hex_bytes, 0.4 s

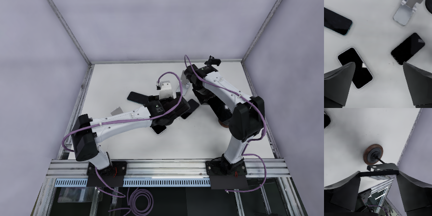R 259 689 452, 52 80 30, 77 -59 24, 71. L 10 662 398, -2 54 84, 99 -10 8, 90. Camera 847, -2 87 50, 100 2 0

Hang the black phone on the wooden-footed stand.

7287908FD6C579C654AB080C8017FA7FF80E7FE001
